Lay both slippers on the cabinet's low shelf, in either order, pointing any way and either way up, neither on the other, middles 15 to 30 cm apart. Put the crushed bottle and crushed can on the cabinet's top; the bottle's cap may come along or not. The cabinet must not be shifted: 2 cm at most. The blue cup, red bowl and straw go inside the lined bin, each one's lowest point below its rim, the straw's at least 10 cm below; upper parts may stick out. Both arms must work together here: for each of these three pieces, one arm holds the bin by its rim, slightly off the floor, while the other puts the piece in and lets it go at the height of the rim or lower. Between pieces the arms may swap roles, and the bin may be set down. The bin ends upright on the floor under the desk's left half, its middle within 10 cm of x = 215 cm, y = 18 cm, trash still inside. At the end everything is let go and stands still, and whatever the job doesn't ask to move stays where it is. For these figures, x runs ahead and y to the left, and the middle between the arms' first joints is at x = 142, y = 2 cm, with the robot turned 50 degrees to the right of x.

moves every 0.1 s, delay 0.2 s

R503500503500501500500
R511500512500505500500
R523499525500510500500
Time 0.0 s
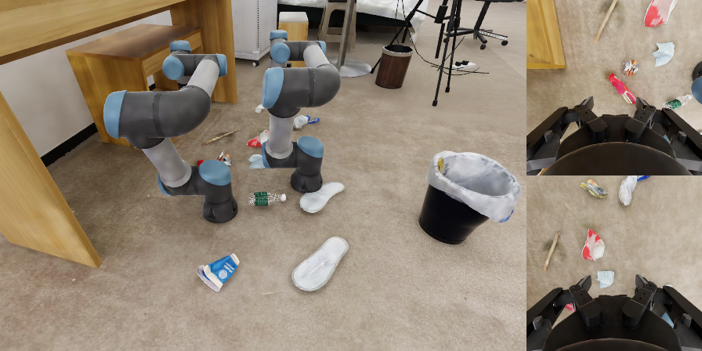C539 R520648580501600497595498470085 L425648537501600498595498470085

R538500539500515500500
R554501548500520500500
R572503554500524500500
R590505555499528500500
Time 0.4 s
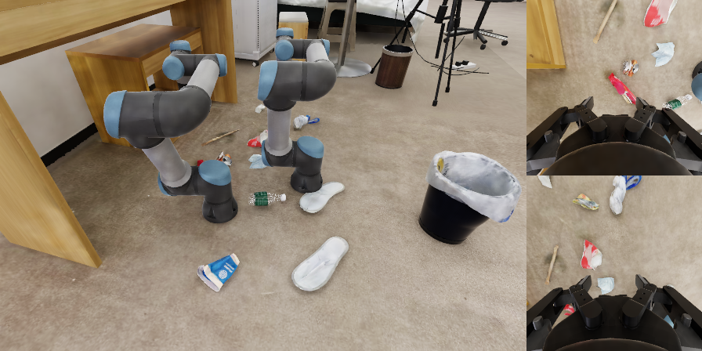C539 R535648595501600497588498452085 L425648537501600498595498470085

R608508552499530500500
R624511543500533500500
R638515530500534500500
R648519514500535501500
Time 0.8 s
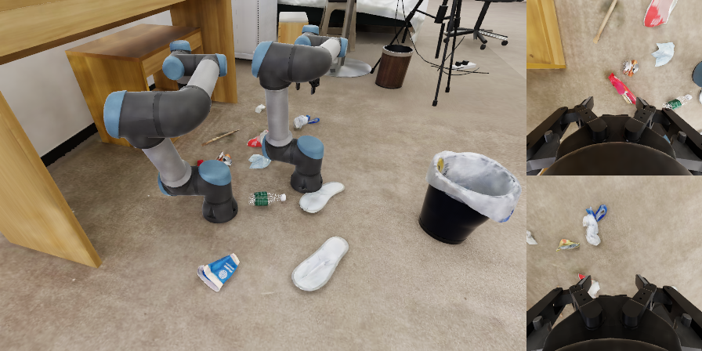C539 R569650612500600497567498426085 L425648537501600498595498470085

R655524497500535501500
R600517492500523500500
R599520479499522500500
R607523465499524500500
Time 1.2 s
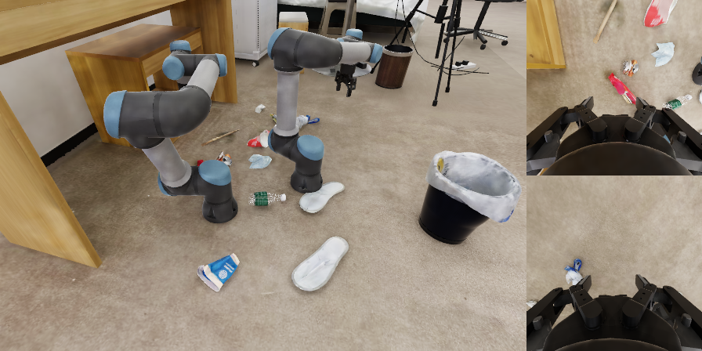C539 R620657614498600498531498405085 L425648537501600498595498470085

R596521468500521501500
R587521459500520500500
R589524448500521501500
R612531426500528500500
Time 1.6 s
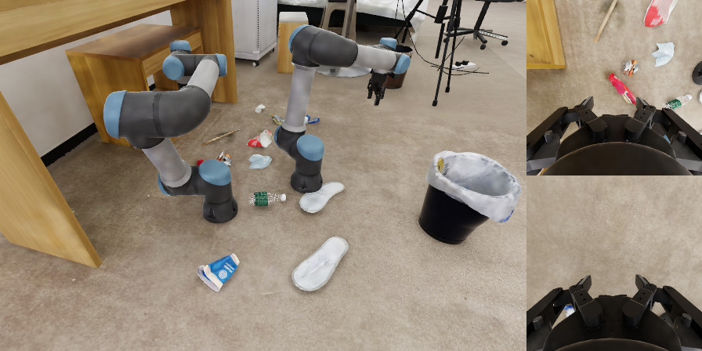C539 R650663605498600498509498400085 L425648537501600498595498470085

R593529428500524501500
R572525435500519500500
R552521448500514501500
R530514466500509500500
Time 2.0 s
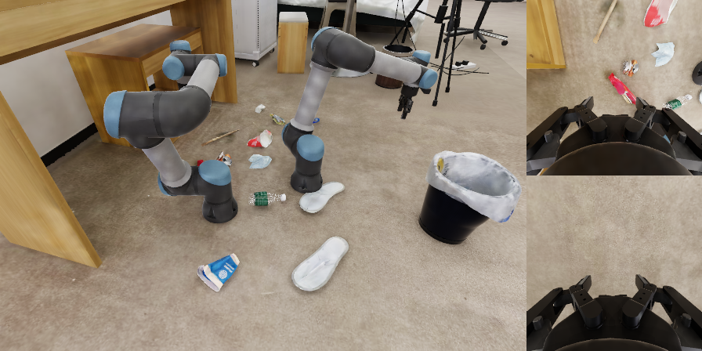C539 R689673577497600499476498403085 L425648537501600498595498470085

R513507485500504501500
R503503496
R500503499
R499503499
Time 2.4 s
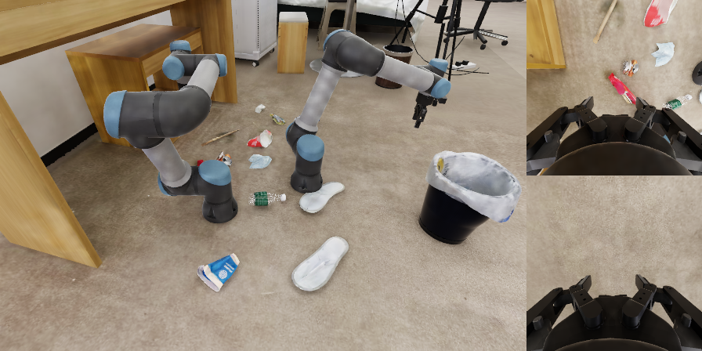C539 R695675572497600499471498404085 L425648537501600498595498470085

R499503499
R499503500
R499502500
R499502500
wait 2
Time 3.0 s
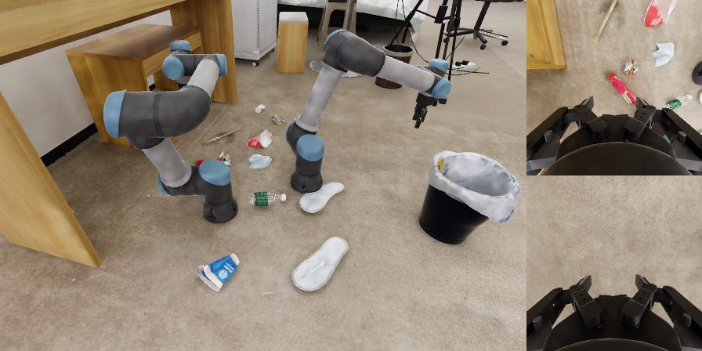C539 R695676572497600499471498404085 L425648537501600498595498469085

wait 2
L505501501500502499500
L519504504499509497500
L540507507497518494500
L562511507495528490500
L580513502494535487500
L595515494493542485500
L605514483491547483500
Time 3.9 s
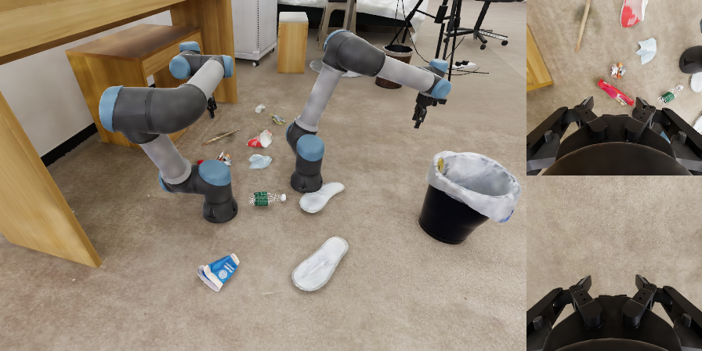C539 R694676572497600499471498404085 L444651539511599492581486443085

L609513469490551482500
L608511454488552480500
L603509440488552480500
L593506430486550480500
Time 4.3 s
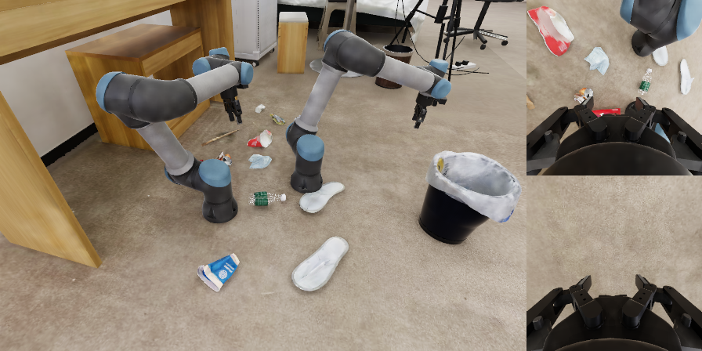C539 R694676572497600499471498404085 L488655528522592467520463409085

L581503422486547481500
L567500420485544483500
L553499421486539484500
L539498428487534486500
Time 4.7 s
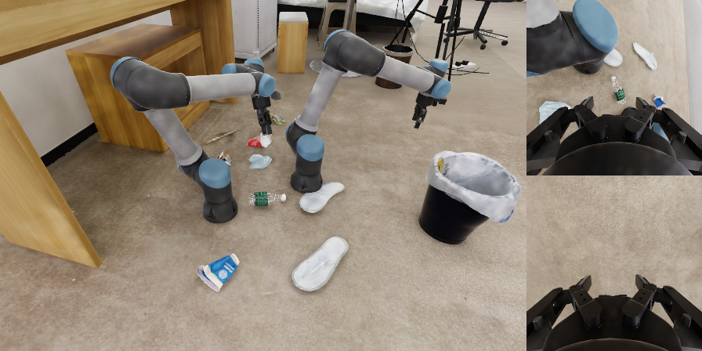C539 R694676572497600499471498404085 L515656505517580443464451420085

L527498438489527489500
L518498452491520492500
L509500470494512496500
L503501486497505498500
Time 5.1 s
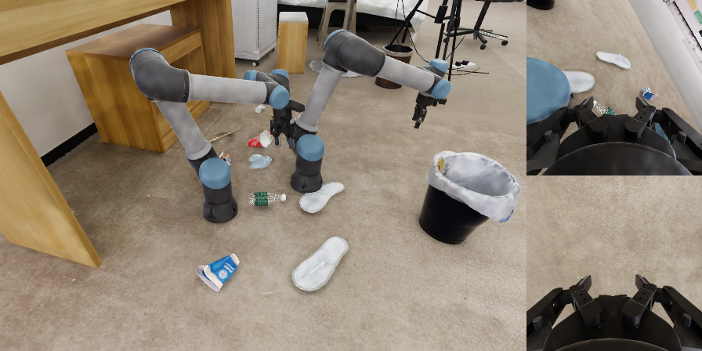C539 R694676572497600499471498404085 L527655482505569428431450447085

L500501496
hold
hold
hold
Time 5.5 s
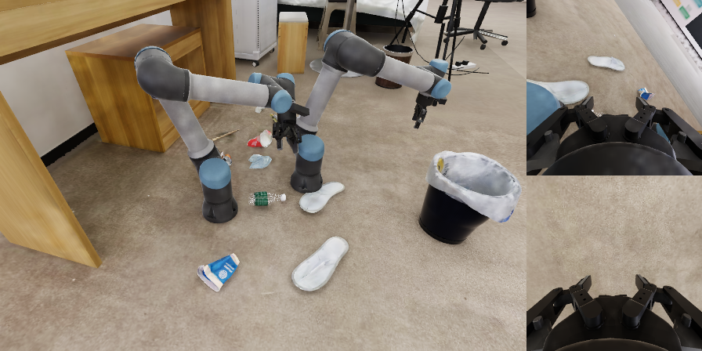C539 R694676572497600499471498404085 L528655479503568426428450451085

L503501497500502500500
L512504490500508499500
L526509479499516497500
L539515465499524494500
L548521451498531493500
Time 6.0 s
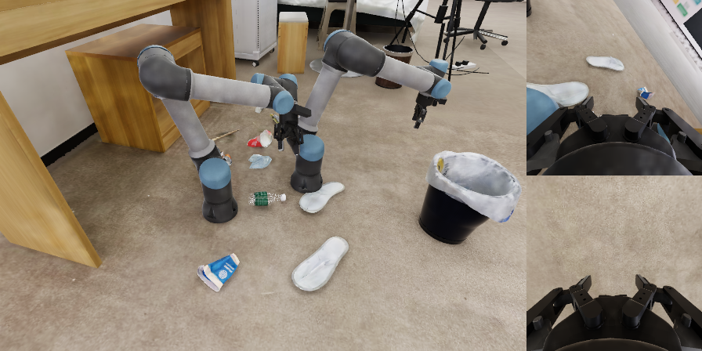C539 R694676572497600499471498404085 L534657474496567426422452461085

L551527435497536492500
L550534420495539492500
L543541407494541491500
L533547398493542492500
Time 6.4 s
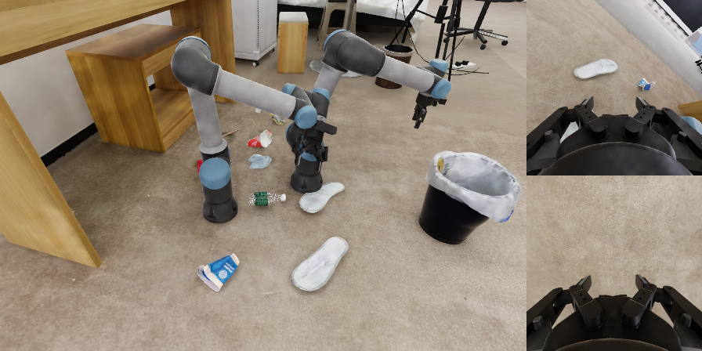C539 R694676572497600499471498404085 L549666454473566430409458495085

L520551393492541493500
L507553395492538494500
L496551403492534495500
L489546417493529496500
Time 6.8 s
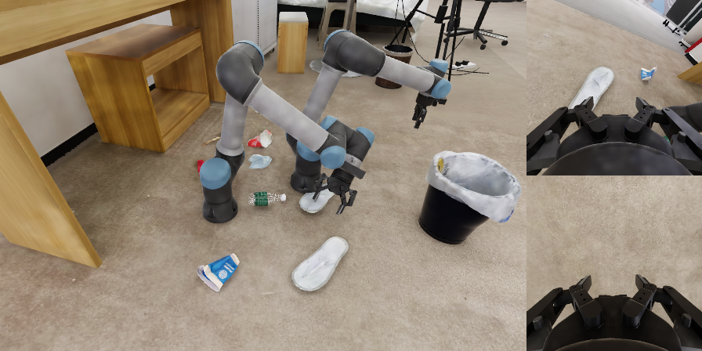C539 R694676572497600499471498404085 L558683416446564445416468545085

L487537436495522498500
L489524461497514499500
L495510483498506499500
L499503496
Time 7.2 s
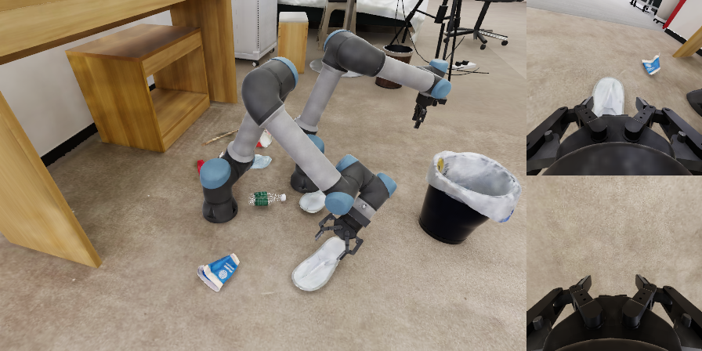C539 R694676572497600499471498404085 L554698391433562459433475570085

hold
hold
hold
L498505498500500500460
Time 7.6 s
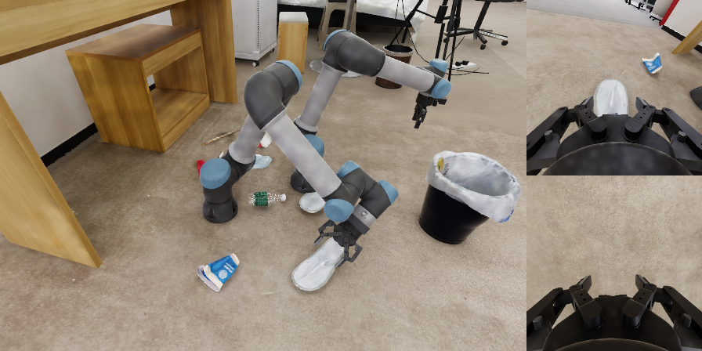C539 R694676572497600499471498404085 L554698390433562459434476571085

L495510497500500500460
L492514496500501500463
L492515496500501500478
L492515495501501501493
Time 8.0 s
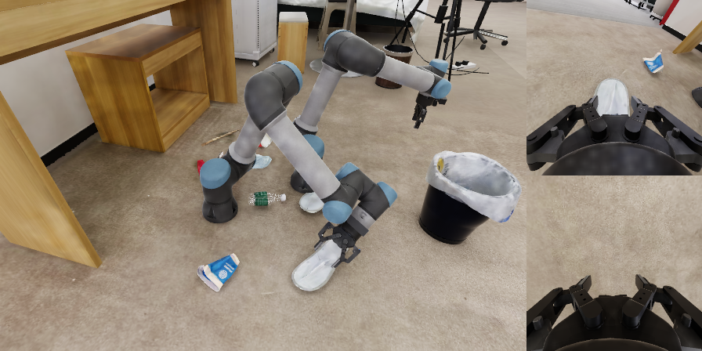C539 R694676572497600499471498404085 L553701389433562459434476571048

L491515496
L491515496
L492513497
L495510497
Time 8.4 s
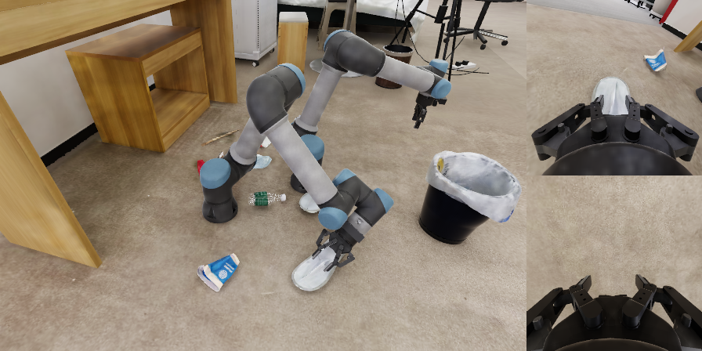C539 R694676572497600499471498404085 L550706388433562460435476572045

L496506498
L497504498
L497503499
L498502499500500500460
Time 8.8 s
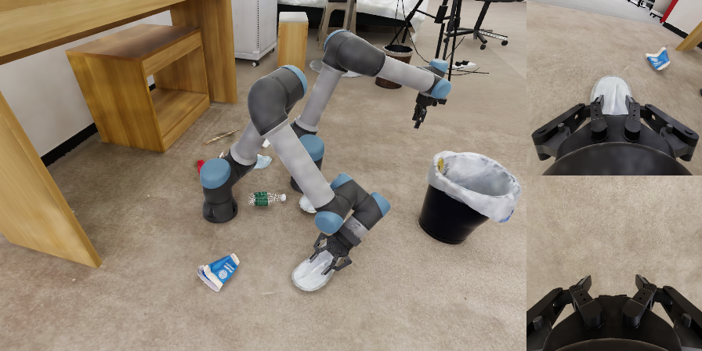C539 R694676572497600499471498404085 L549708387433562460435476572045

L499501500500500500460
L499501500500500500460
L499501500500500500473
L499501500500500500488
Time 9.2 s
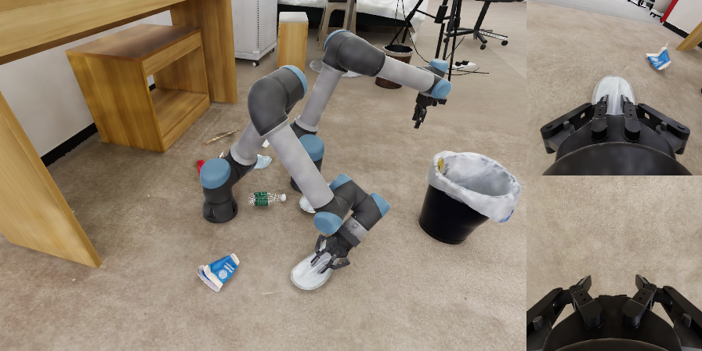C539 R694676572497600499471498404085 L549708387433562460435476572012

L499500500500500500490
L499500500500500500490
L499500500500500500490
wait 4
L500482499
L500464499
L501451499
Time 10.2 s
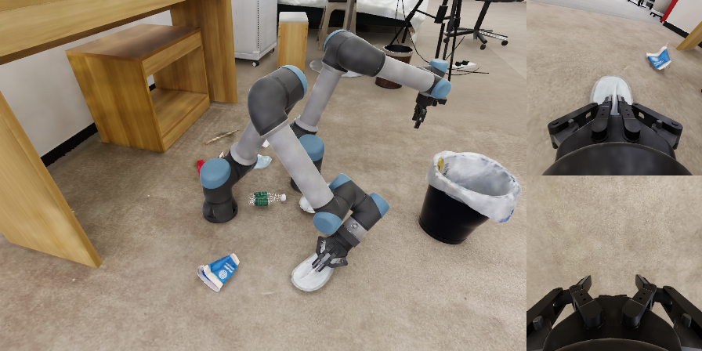C539 R694676572497600499471498404085 L548706387433562460435476572010

L501451500
L501468500
L501485500
L501498499
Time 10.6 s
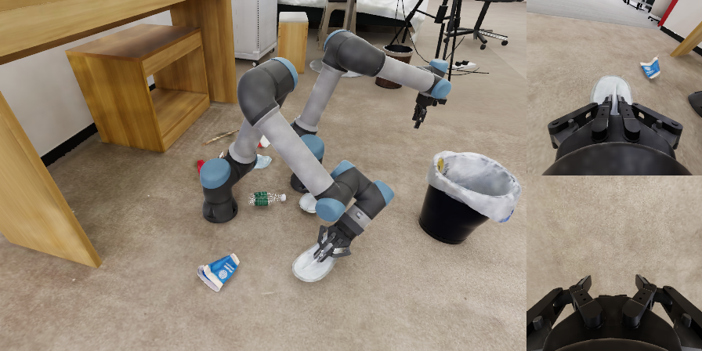C539 R694676572497600499471498404085 L548691387433562460435476572010

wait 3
L501498504
L502495515501503498490
L504490533503506495490
L504484553504509492490
L503478571505511490490
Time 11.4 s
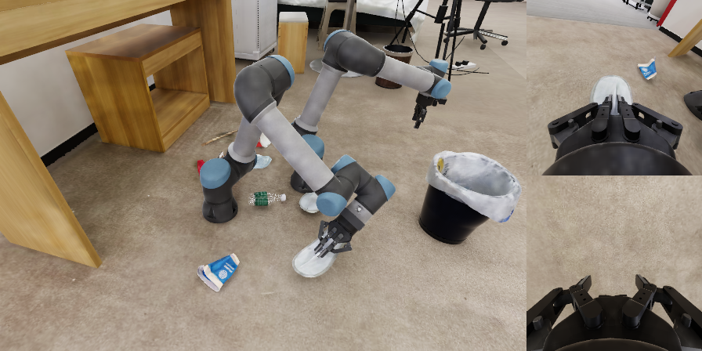C539 R694676572497600499471498404085 L549689394433566464437476574010

L499472586506515490490
L493466600507518490490
L486459612508521492490
L477452621508523494490
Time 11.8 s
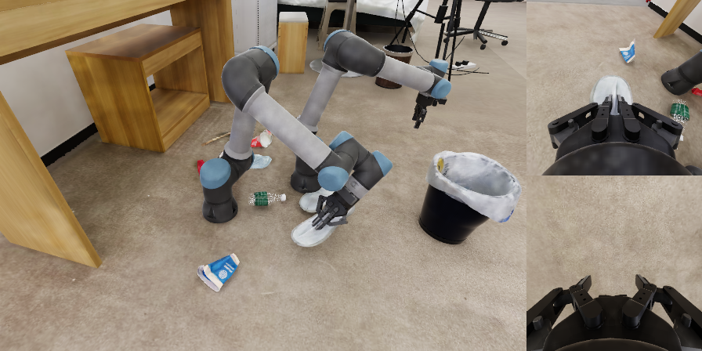C539 R694676572497600499471498404085 L548681421436574480447477582010

L467447626509525497490
L458442627509526499490
L449438624509527502490
L442435619508527506490
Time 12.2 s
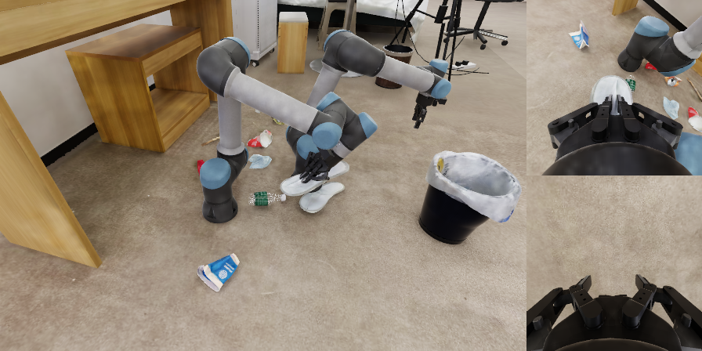C539 R694676572497600499471498404085 L537662465438578508473470592010

L437435610507526509490
L435437599506525511490
L435441586506523512490
L438447573505521513490
